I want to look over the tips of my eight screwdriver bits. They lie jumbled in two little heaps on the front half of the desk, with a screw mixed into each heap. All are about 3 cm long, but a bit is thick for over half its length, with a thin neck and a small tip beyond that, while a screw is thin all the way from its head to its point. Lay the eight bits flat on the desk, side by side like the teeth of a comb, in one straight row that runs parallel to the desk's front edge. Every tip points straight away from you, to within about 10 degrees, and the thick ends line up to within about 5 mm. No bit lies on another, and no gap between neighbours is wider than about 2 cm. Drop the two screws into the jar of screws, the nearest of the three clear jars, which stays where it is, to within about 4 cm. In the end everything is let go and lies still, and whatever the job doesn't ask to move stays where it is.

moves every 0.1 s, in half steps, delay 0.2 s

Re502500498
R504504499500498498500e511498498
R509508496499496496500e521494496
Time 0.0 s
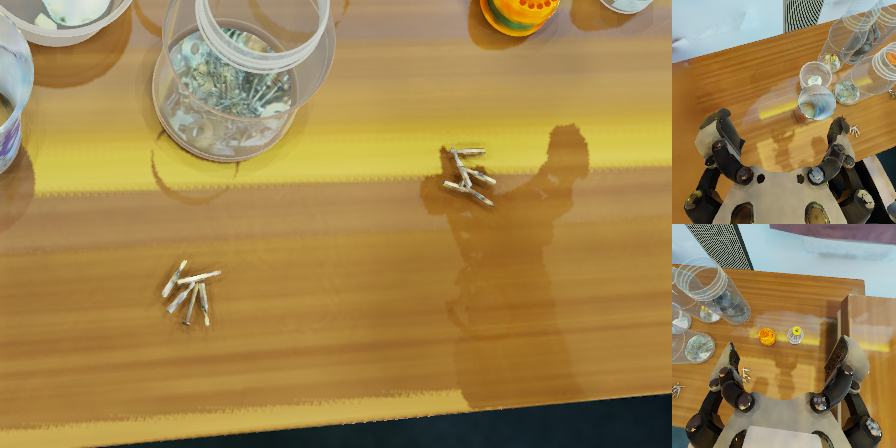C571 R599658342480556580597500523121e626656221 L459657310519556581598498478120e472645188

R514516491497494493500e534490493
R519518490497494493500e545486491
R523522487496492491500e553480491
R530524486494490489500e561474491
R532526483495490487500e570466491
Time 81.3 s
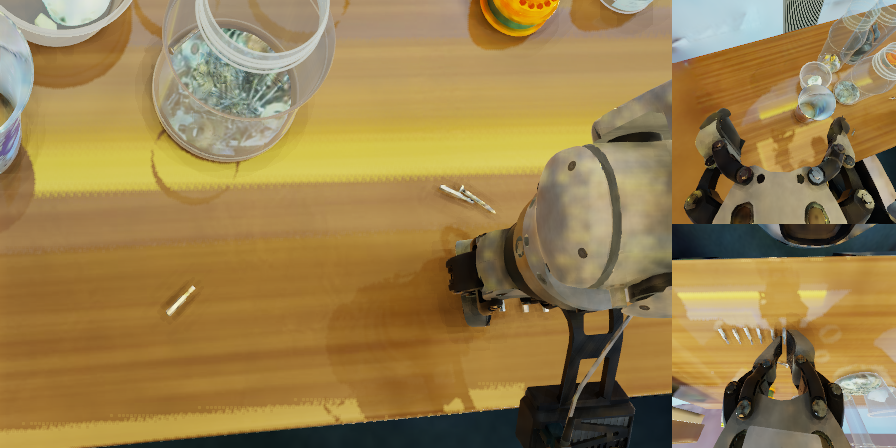C571 R572708292499600501401499489008e597570295 L459657310519556581598498478120e472645188

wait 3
R500494500
R500486500
R500478500
R498472500
R486476499500518500500
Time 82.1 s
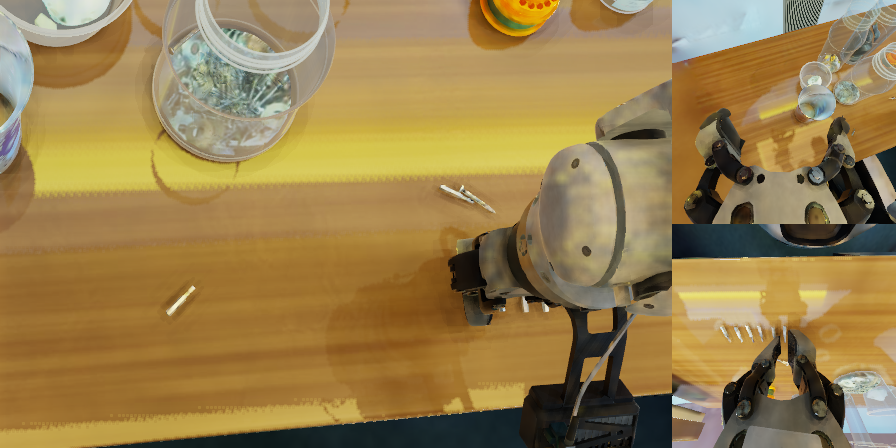C571 R572706292499600501401499489009e597569294 L459657310519556581598498478120e472645188

R471480500500534500500
R447482499500532502500
R430480501502526502500
R425482498502524502500
R423486496500524502500
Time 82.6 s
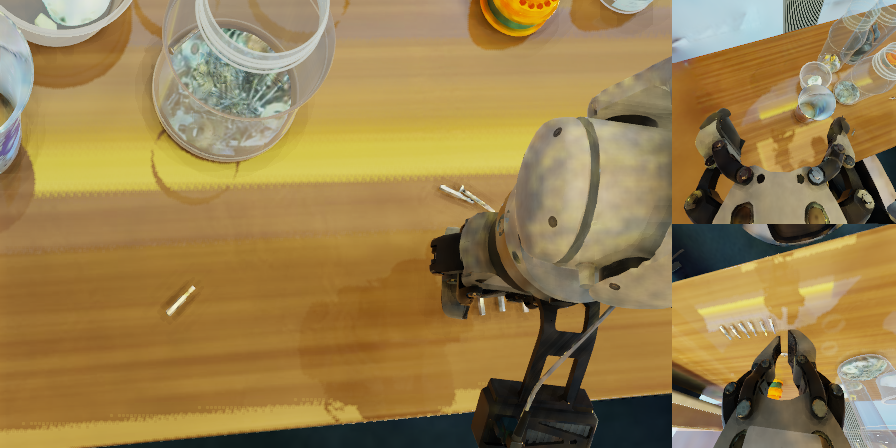C571 R565701292500600501401500510009e597566294 L459657310519556581598498478120e472645188

R423490498500522500500
R421492497500522500500
R447496497500514502500e489520502
R447498497500514502500e491524504
R435498496500522502500
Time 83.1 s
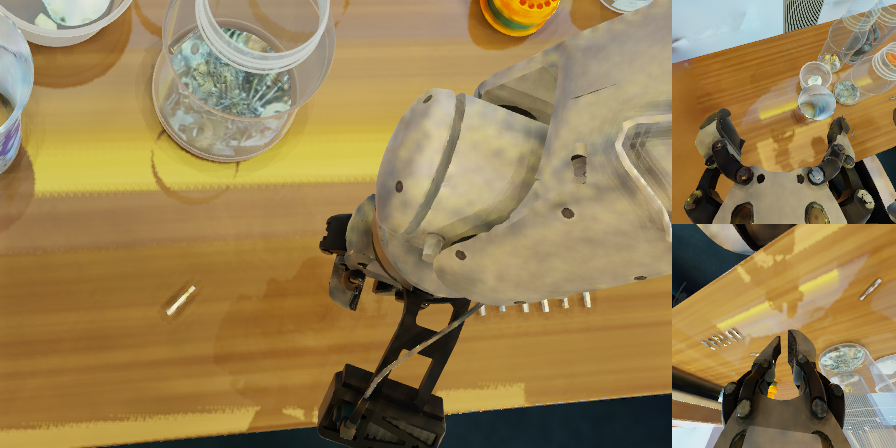C571 R547698292501600501405500531009e590569293 L459657310519556581598498478120e472645188

R421498495500522502500
R447500497500514500500
R455500498500514502500
R458502497500516500500e488526499
R458502497500514500500e488528499
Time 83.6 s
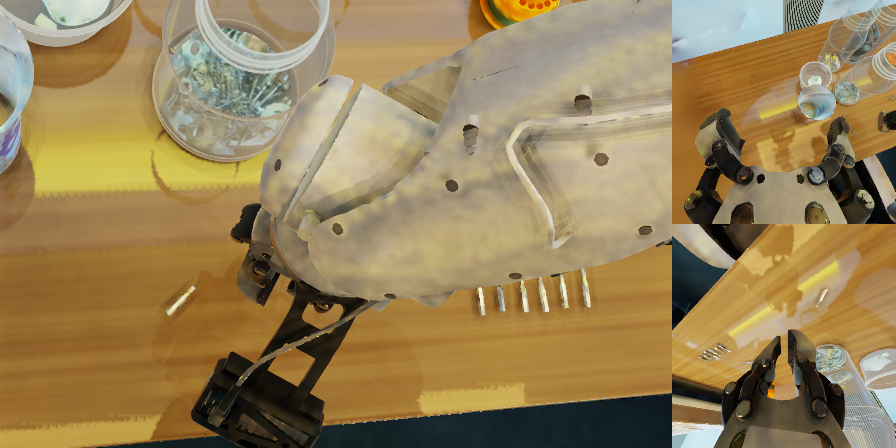C571 R533698292500600501411500546009e584575292 L459657310519556581598498478120e472645188

R464502494498512502500
R472500496500510502500
R476500497500508500500
R484500497
R488500499500508502500
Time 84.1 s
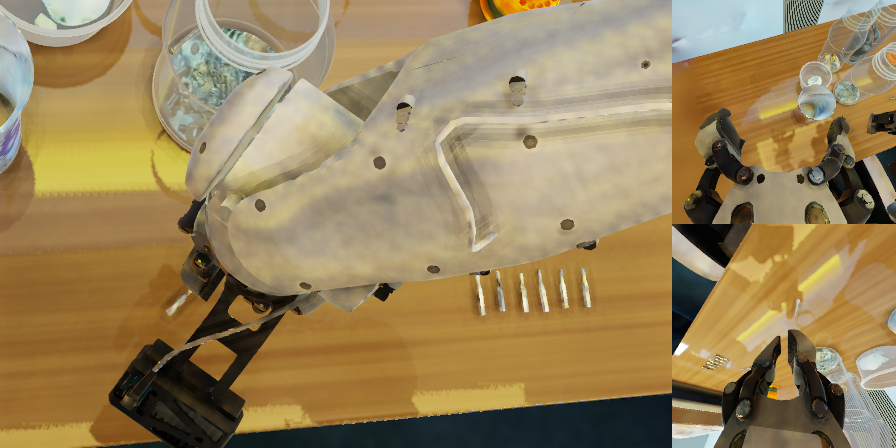C571 R525699292501600501417500556009e581579292 L459657310519556581598498478120e472645188

R488500497500516500500
R484500497500518500500
R482500496500516502500e500516500
R486500499500514502500e502516502
R490500498498508500500
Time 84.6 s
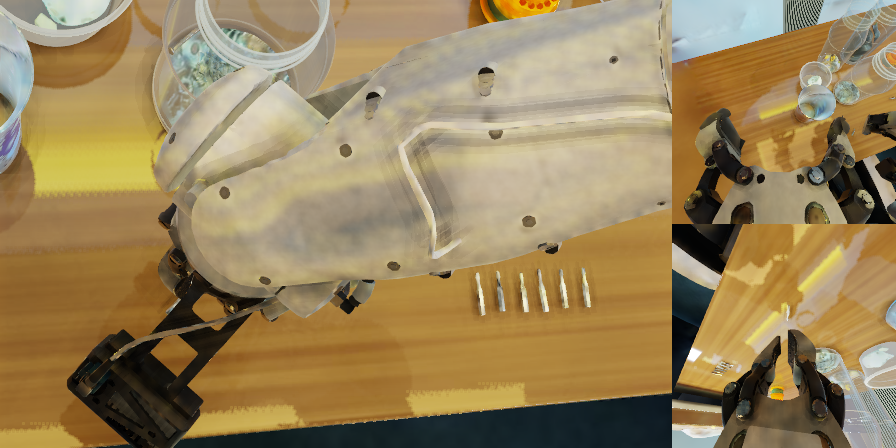C571 R522699292501600502424499565009e579581291 L459657310519556581598498478120e472645188

R496500499
hold
hold
hold
R493508492
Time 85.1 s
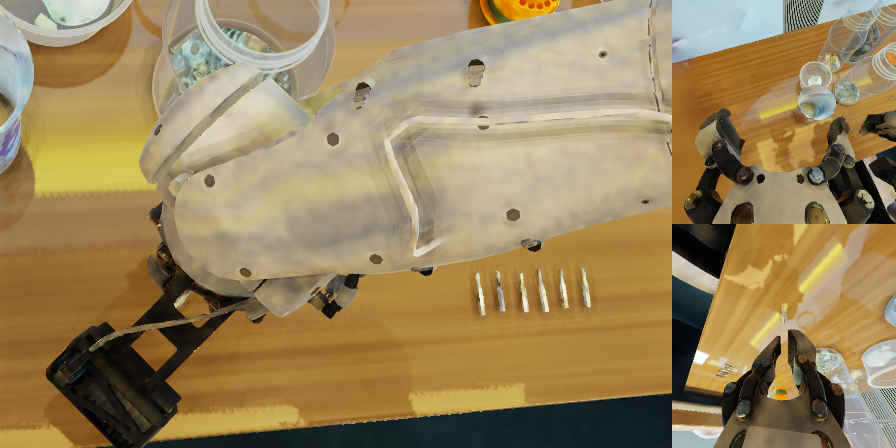C571 R521700292501600501427500568009e579583291 L459657310519556581598498478120e472645188

R488516487500498502500
R487522485
R491524486
R494526490500498500500
R497526495
R500520498
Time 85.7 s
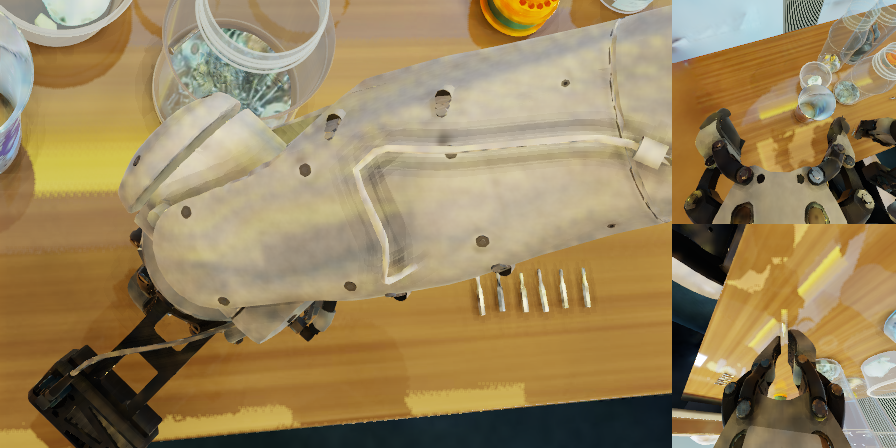C571 R518704289500600501426499567009e576587290 L459657310519556581598498478120e472645188

R502514498
R502510500
R500508502
R500506502
R502506500
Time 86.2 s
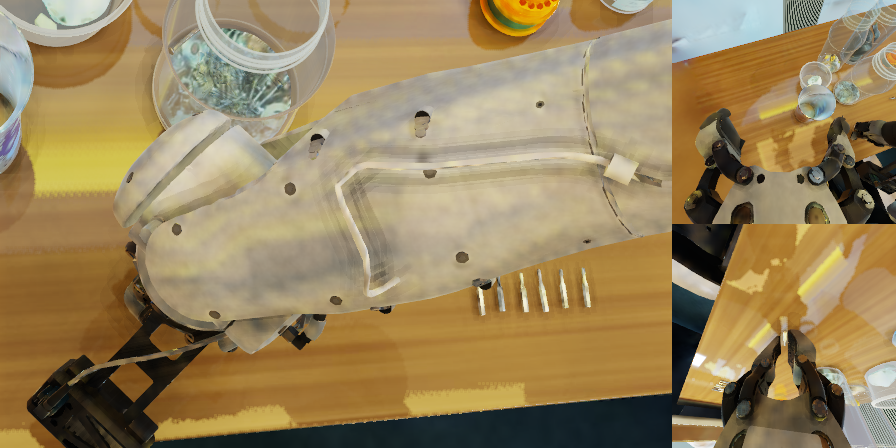C571 R518708288500600501426499567009e575590289 L459657310519556581598498478120e472645188

R502502500500498498491
R502502500500498498491
R502500502
hold
R502494500
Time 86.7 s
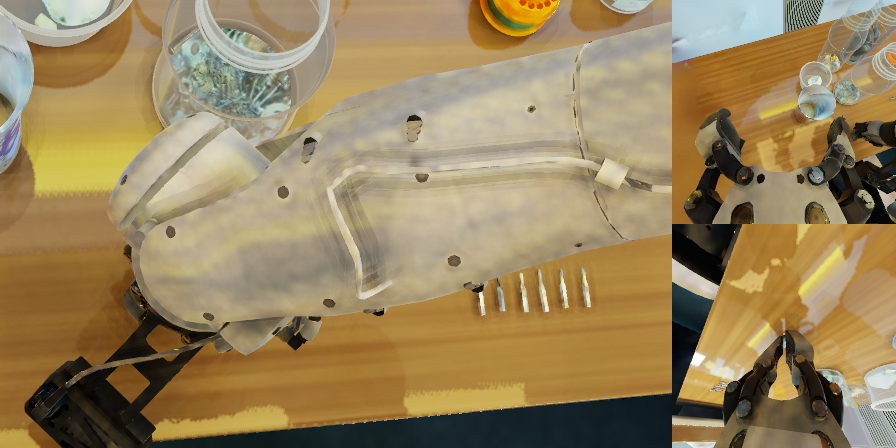C571 R517708288500600501425500567003e575590289 L459657310519556581598498478120e472645188

R502488500
R500470502
R500458502
R500470502
R500488502
hold
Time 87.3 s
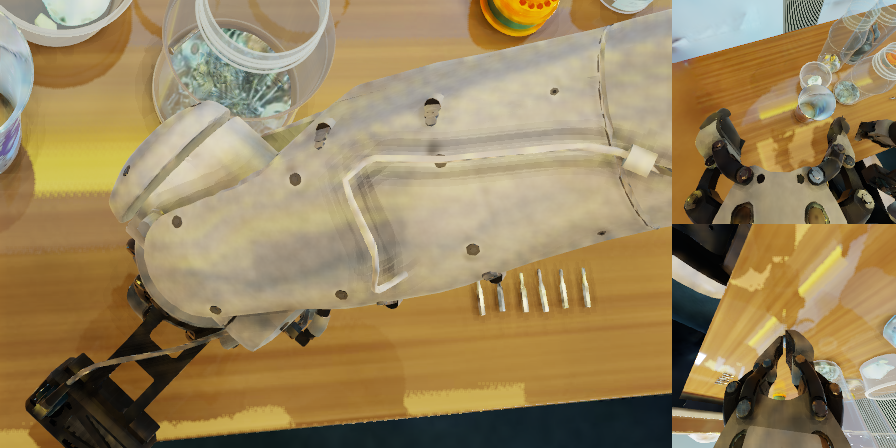C571 R518703288501600501425500566003e576586290 L459657310519556581598498478120e472645188

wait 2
R514496501500486500498
R530494502500470500498
R554496504500468500498
R571496505500472500498
R575496504500476498498
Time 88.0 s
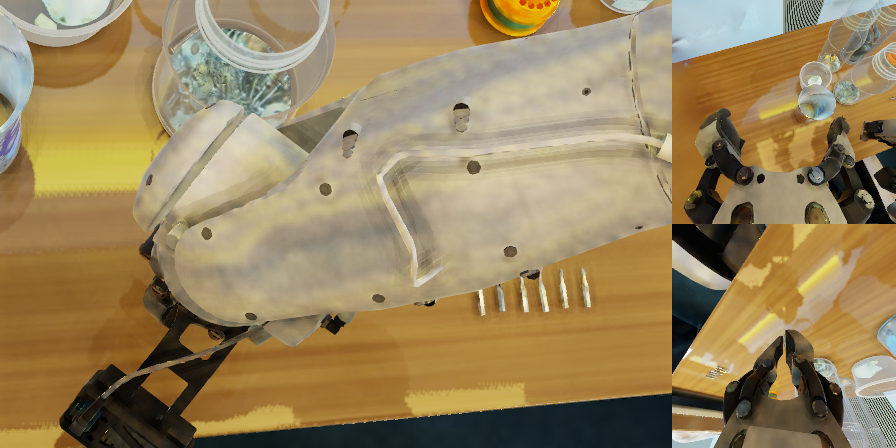C571 R521701288500600501417499555003e579583291 L459657310519556581598498478120e472645188

R575498504500478498498
R575500502500476498498
R577500502500476498498
R549500500500486500498
R551502503498488500498
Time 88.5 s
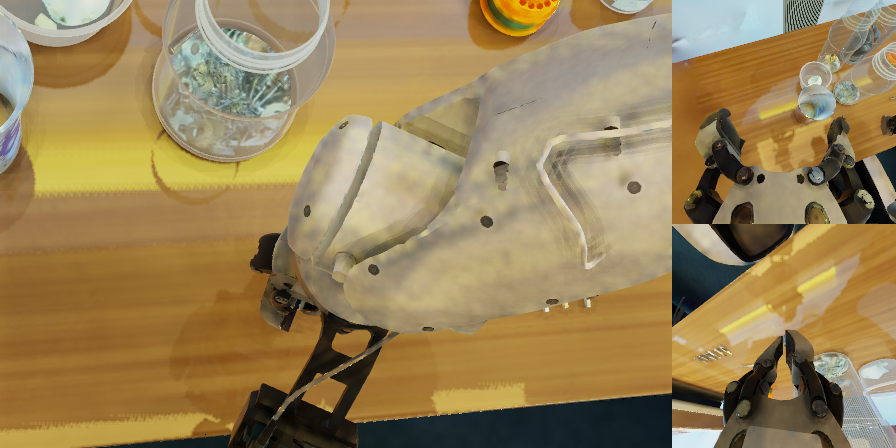C571 R539701289500600502406499534003e589577294 L459657310519556581598498478120e472645188

R563504501498480500498
R579506505500478498498
R551504501500486498498e509480498
R547506502500486498498e503482497
R549508502500480500498
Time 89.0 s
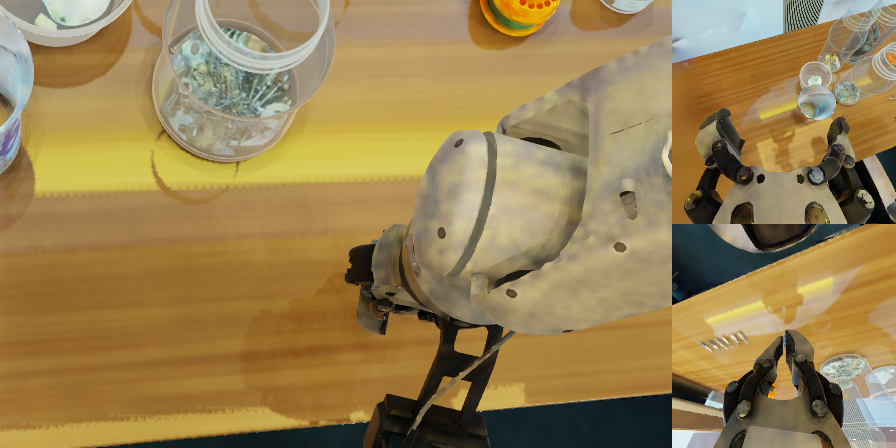C571 R554702289499600501402499519003e597572295 L459657310519556581598498478120e472645188

R555510502500482498498
R543508501500486498498
R525504499500492500498
R520506500500486500498
R520506500500476500498e487492495
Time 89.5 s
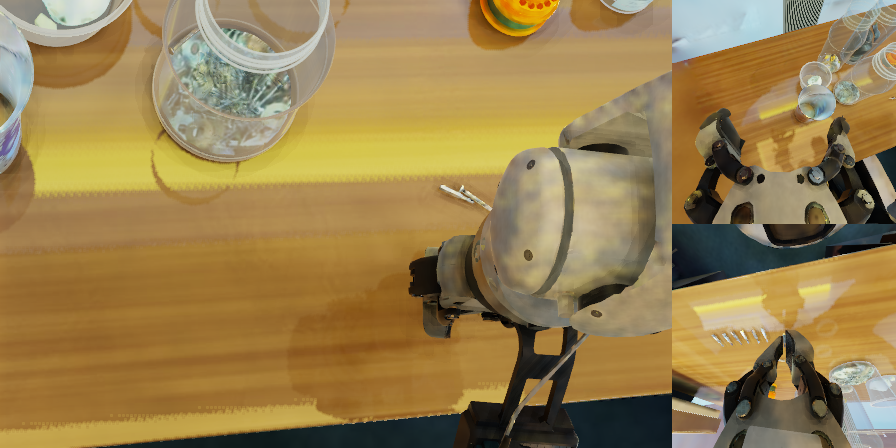C571 R564703289499600501400499504003e599570295 L459657310519556581598498478120e472645188

R522506501498478498498e482492496
R516504501500488498498
R506508501
R502512500
R502514498
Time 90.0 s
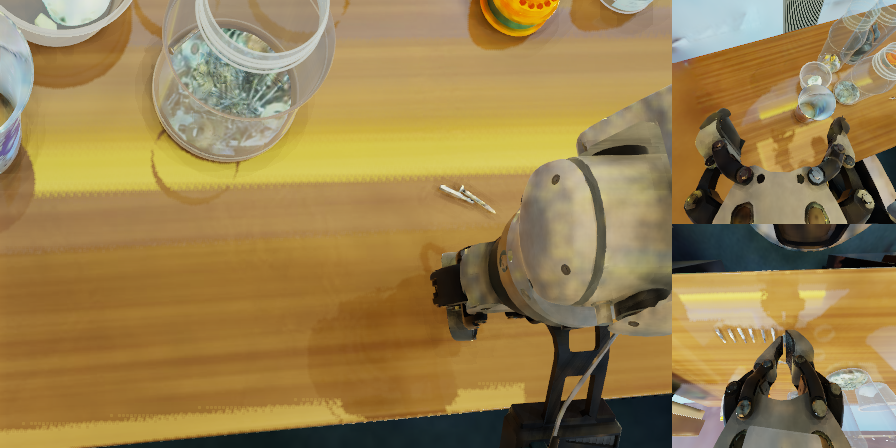C571 R568705289499600501400499490003e598569294 L459657310519556581598498478120e472645188

R502512500
R502510500
R500510500
R500508500
R502504500
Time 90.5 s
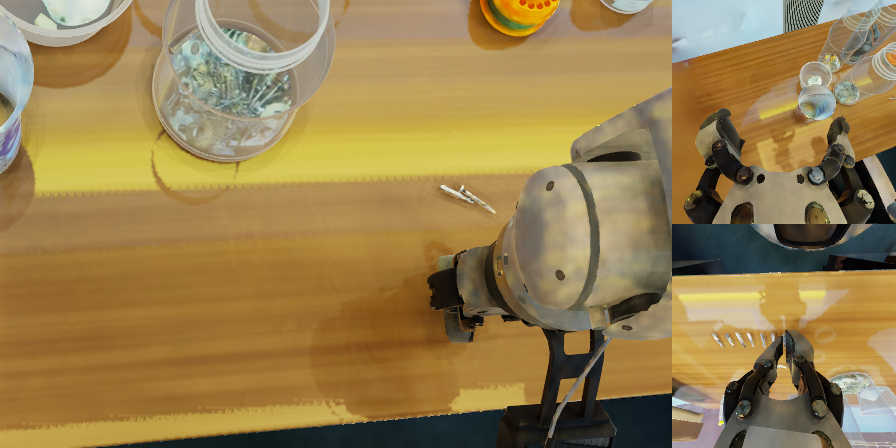C571 R568707289499600501400499490003e597571295 L459657310519556581598498478120e472645188

hold
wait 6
R500500500500500500514
R500500500500500500506
hold
hold
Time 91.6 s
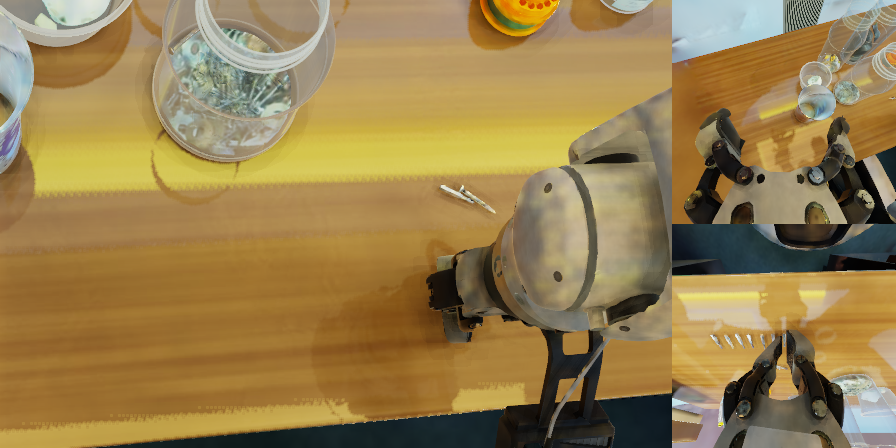C571 R568708289499600501401499490008e597571295 L459657310519556581598498478120e472645188

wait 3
R500494500
R500488500
R498478500
R498472498
R497478503500484500500
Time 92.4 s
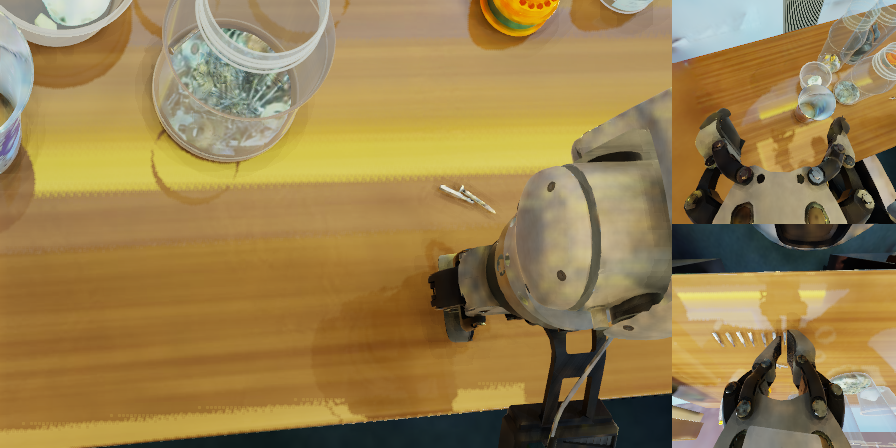C571 R568706289499600501401499490007e597570295 L459657310519556581598498478120e472645188

R498484508500468500500
R500482520500462500500
R501478533500464498500
R500480545502464498500
R498482547502464500500
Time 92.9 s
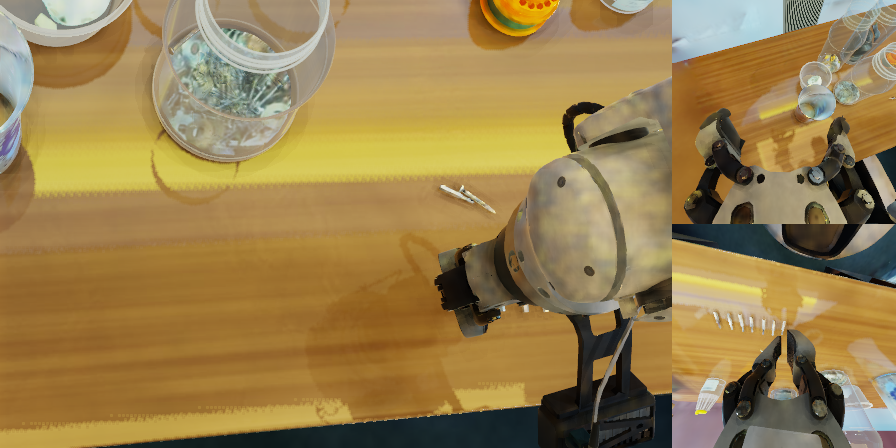C571 R568702291499600500405499467007e595565293 L459657310519556581598498478120e472645188

R500488547502464500500e501492496
R500490549502464498500e504498501
R498496545502468500500
R498498538502472500500
R502500529500478498500
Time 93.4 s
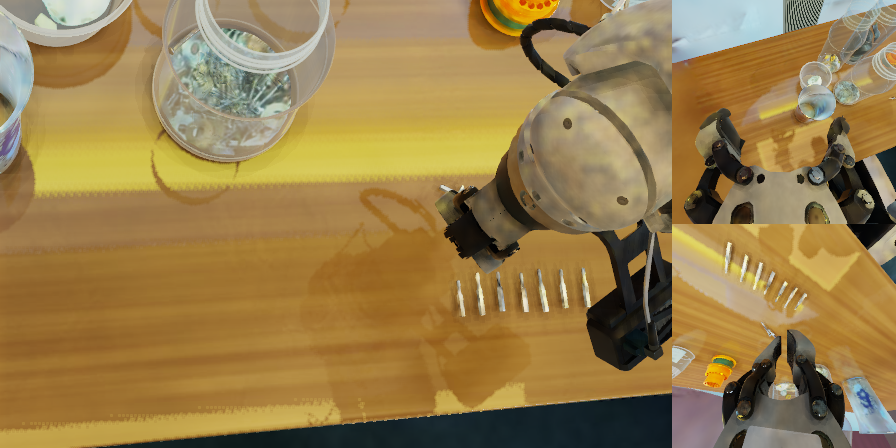C571 R568698302499600500422499437007e593562291 L459657310519556581598498478120e472645188

R499502522500480500500e509508506
R500504518500482500500e515510507
R497502514500486502500
R495502513500488502500
R499502514500488500500
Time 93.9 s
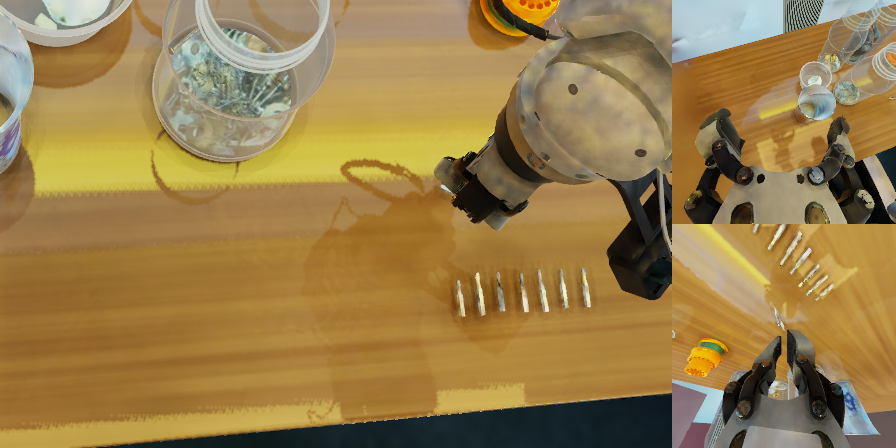C571 R568699308499600500437500423007e593563292 L459657310519556581598498478120e472645188

R499504512500478498500
R499504512500466500500e503508503
R500502508500480500500e511506505
hold
R496500499
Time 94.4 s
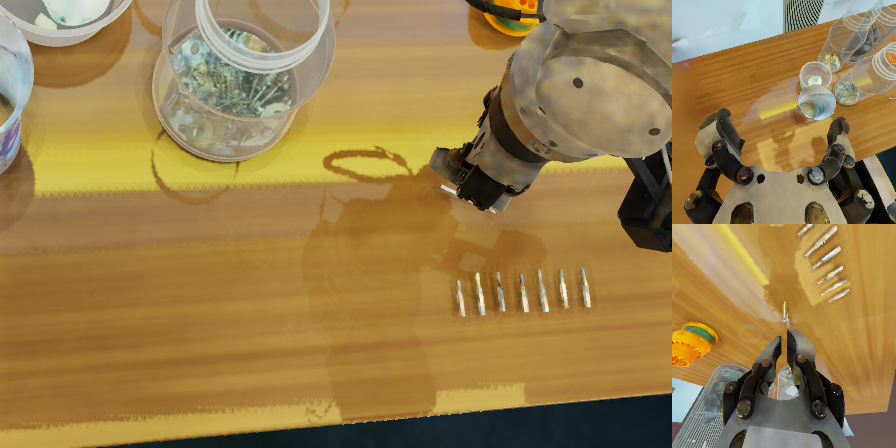C571 R569699312499600500453500412007e593564292 L459657310519556581598498478120e472645188

hold
hold
R510508490500502500500
R522516482500506500500
R530524474500506500500
R532526476500508500500
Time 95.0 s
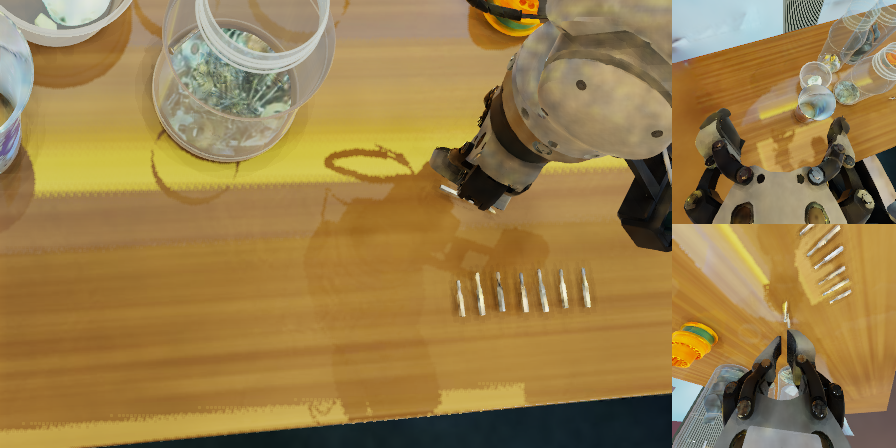C571 R569700311499600500453500412007e594565293 L459657310519556581598498478120e472645188

R523526480498508500500
R515526489498506500500
R505520495
R504514499
R502508500e509510504
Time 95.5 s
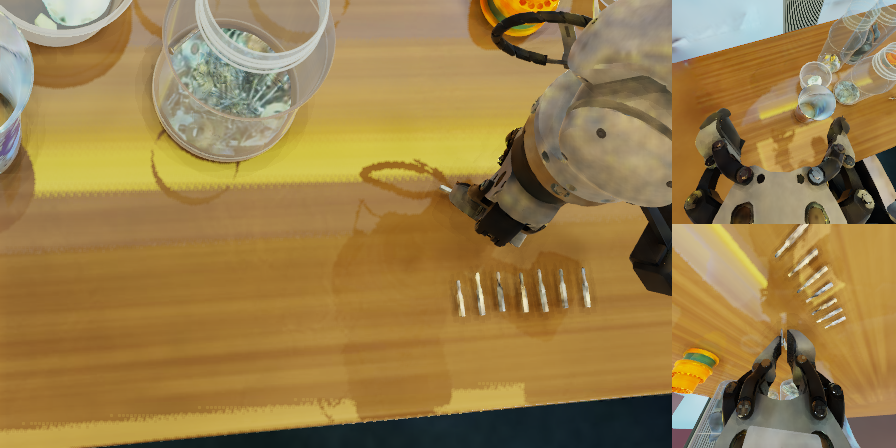C571 R574706307498600500448499415007e596569294 L459657310519556581598498478120e472645188

R504508501
R502506498
R502508498
R502506498500500500494
R501506496500500500494
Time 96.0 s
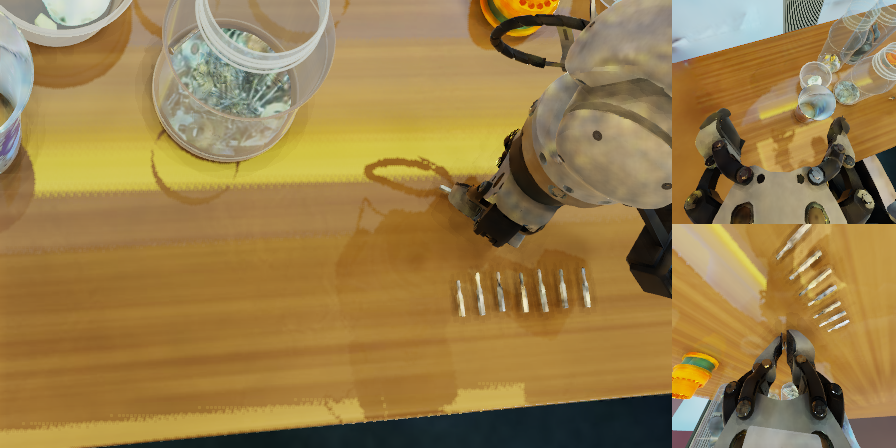C571 R574708307498600500447499415006e597570295 L459657310519556581598498478120e472645188

R501502496
R501500496
R501494496
R501490496
R500472498
R500458500
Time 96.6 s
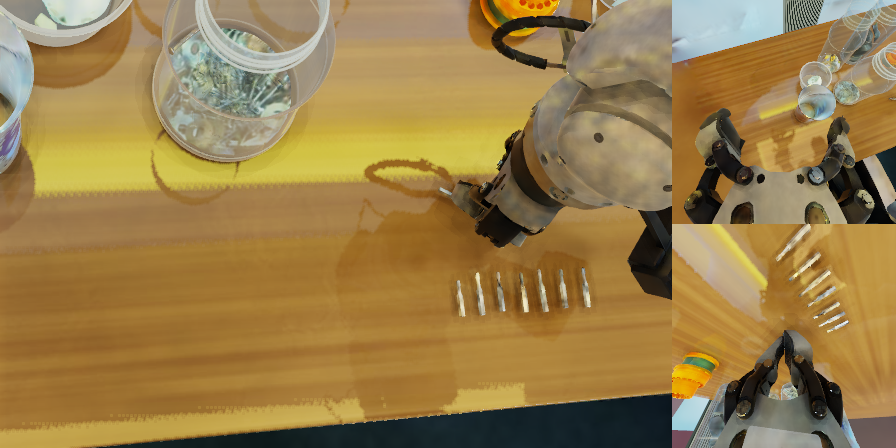C571 R574707307499600500447499415000e597570295 L459657310519556581598498478120e472645188

R500470502
R500488500
hold
hold
hold
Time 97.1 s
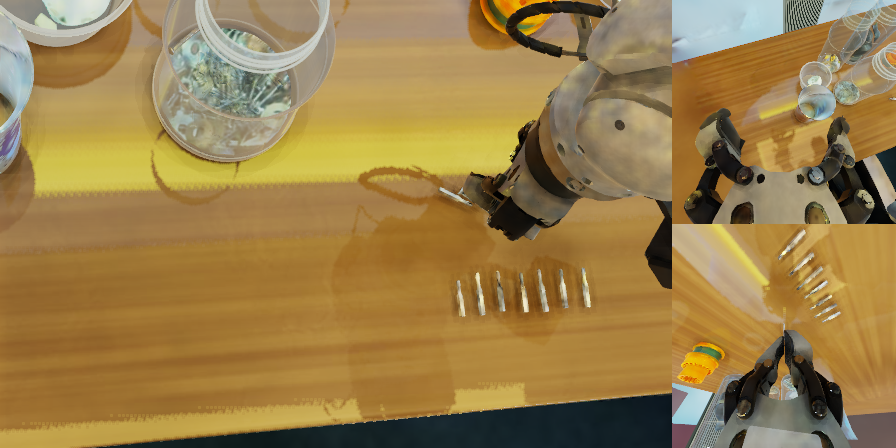C571 R575702307499600500447500415000e598565293 L459657310519556581598498478120e472645188

hold
R493496505500500500514
R490494508500500500508
R487494512
R490494510
R490494510
R490494510
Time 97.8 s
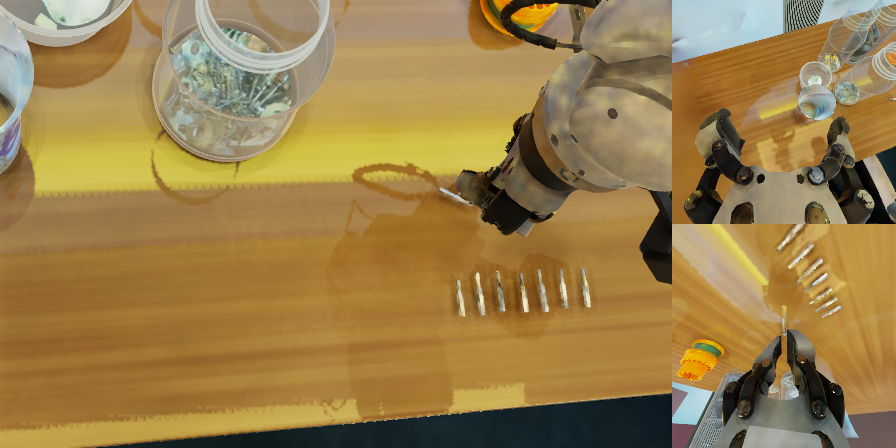C571 R573701308499600500447499415007e598564293 L459657310519556581598498478120e472645188

R490494508
R495496505
hold
hold
hold
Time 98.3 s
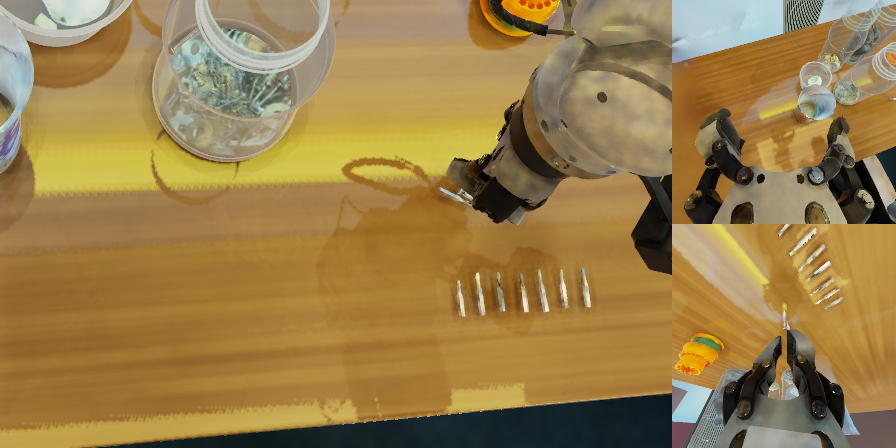C571 R571700309498600500447499415007e597564293 L459657310519556581598498478120e472645188

R505508497
R512518492
R517526487
R520526484
R515526489
R510528492
R507522497
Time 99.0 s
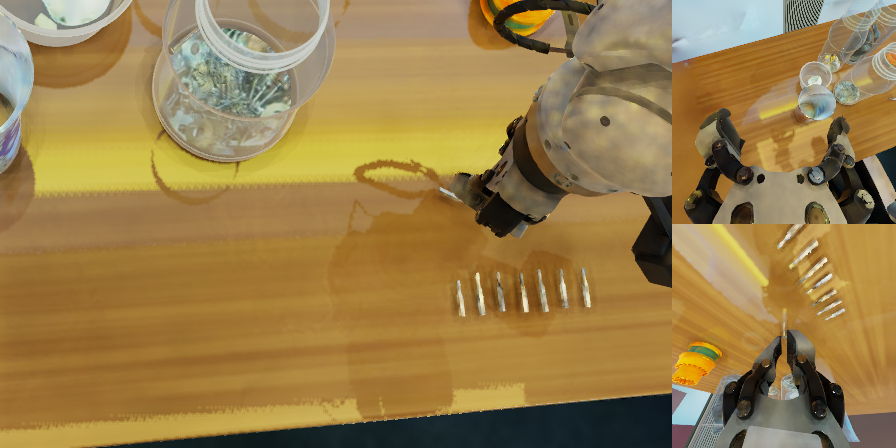C571 R573704307498600500448499415007e597567294 L459657310519556581598498478120e472645188

R504516499
R504510501
R502508500
R502508500
R502508498
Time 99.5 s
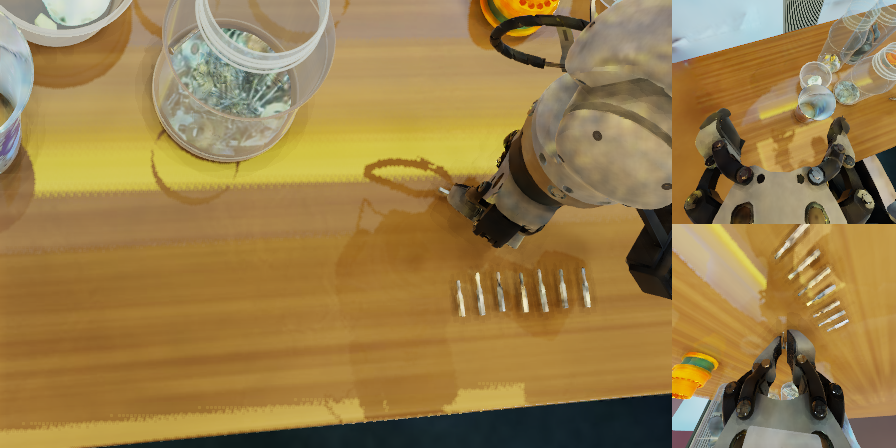C571 R574708307498600500447499415007e597570295 L459657310519556581598498478120e472645188

R504504499500500498493
R504502499500500498494
hold
hold
R502496498
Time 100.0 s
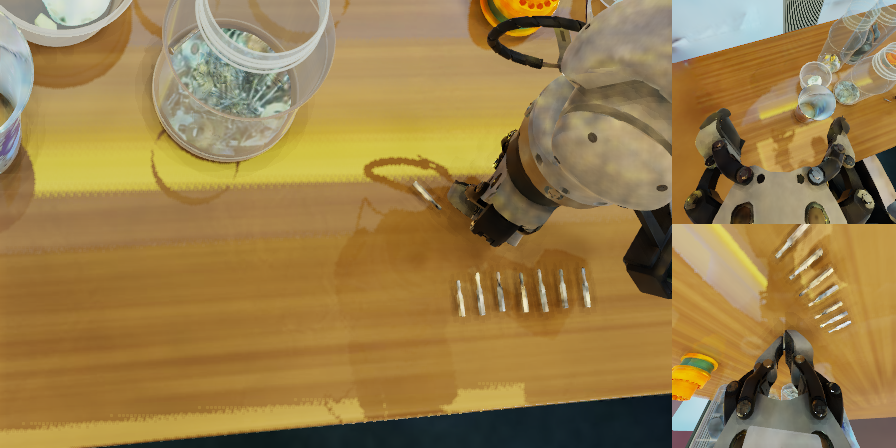C571 R574708307499600500447500415002e597571295 L459657310519556581598498478120e472645188

R502490498
R502472500
R500458500
R498470502
R498488502
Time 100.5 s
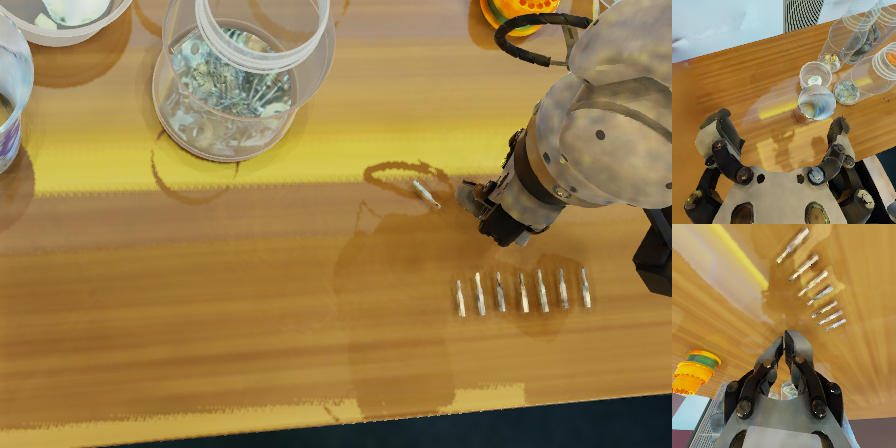C571 R575705307500600500447500415002e597568294 L459657310519556581598498478120e472645188

hold
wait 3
R496486501503514505499
R493472503506530510499
R484436509506534510499
R473408511506534510499
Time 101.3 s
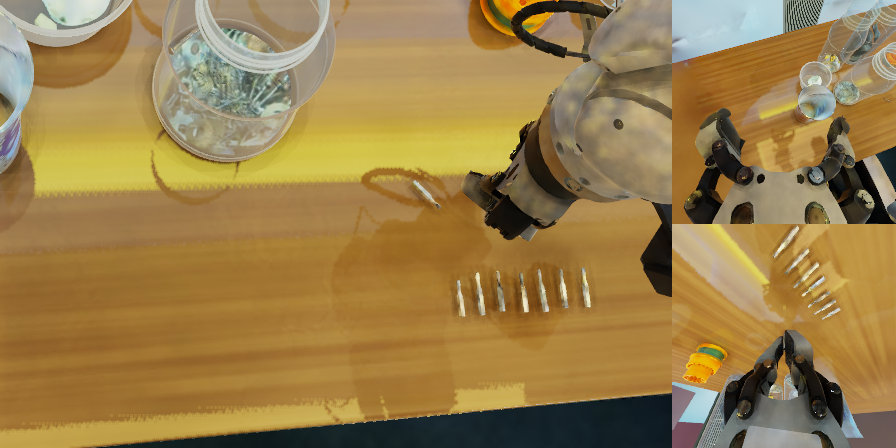C571 R574701307497600502441500419002e600563293 L459657310519556581598498478120e472645188

R459394520508534512499
R453394518508534512499
R442400524507534514499e508438463
R433406526505532513499e497448465
R423418534506532511499
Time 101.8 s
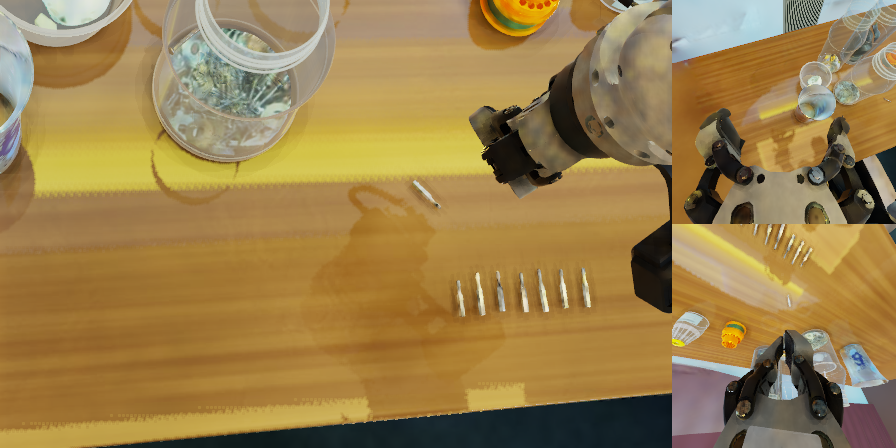C571 R565678310489599509418496443002e608549287 L459657310519556581598498478120e472645188

R412428536505532513499
R417452531503526513499
R426472529504522511499
R433482524502520509499
R454490515501512504499
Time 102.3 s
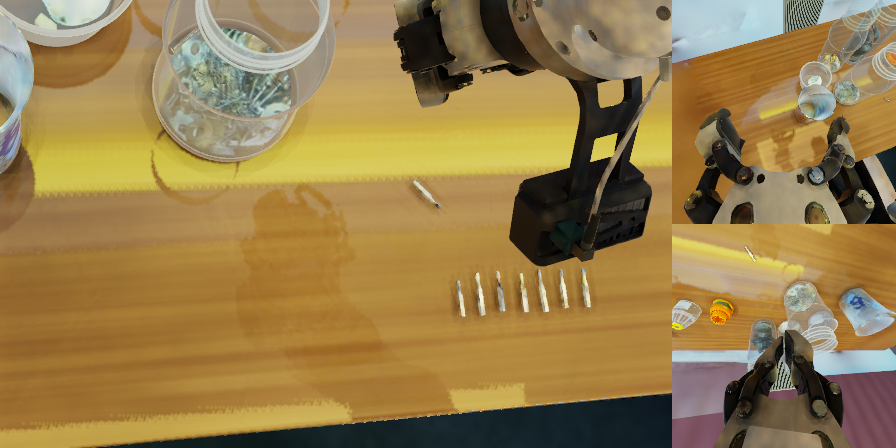C571 R545661317482597516406487469002e606543283 L459657310519556581598498478120e472645188

R460496514501512506499e475508503
R460502516501514506499
R462502516503512505499
R469502512501510504499
R476502509499508504499
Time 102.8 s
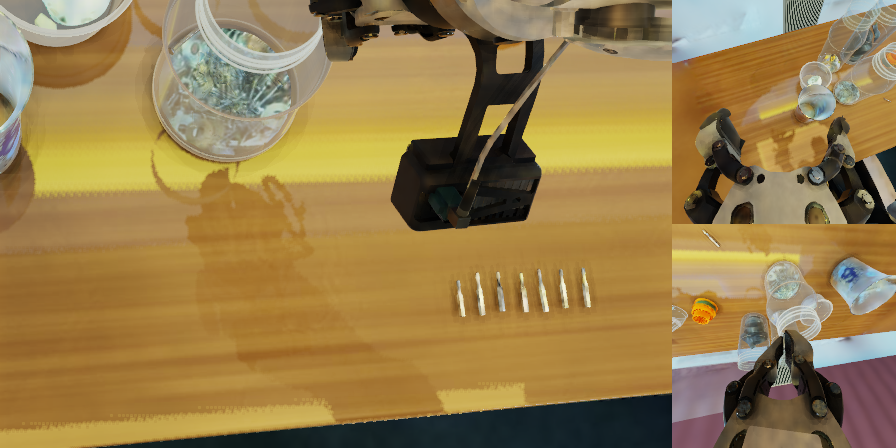C571 R533658321478596519403482482002e600545284 L459657310519556581598498478120e472645188

R480502508501508504499
R484502507501510504499
R487504503499512506499
R487504505501514506499
R487504505501514506499
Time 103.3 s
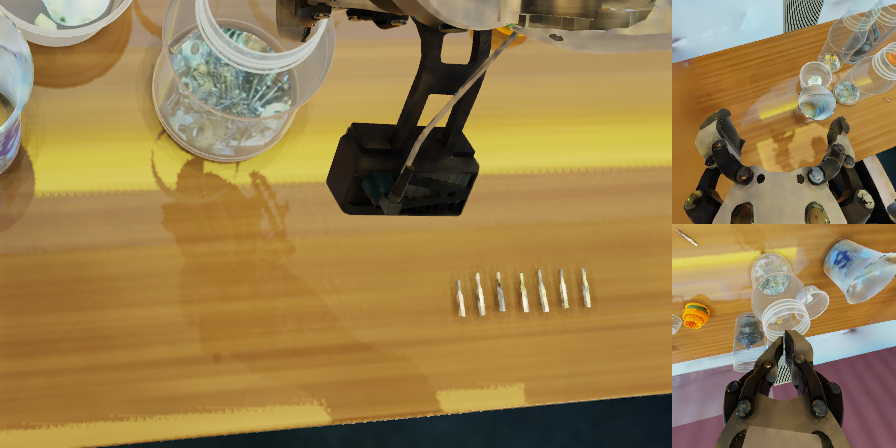C571 R528659323476595522403477491002e598548285 L459657310519556581598498478120e472645188

R489502504499512506499
R495502503500506502499
R500504502
R500502502500500500519
R500502500500500500519
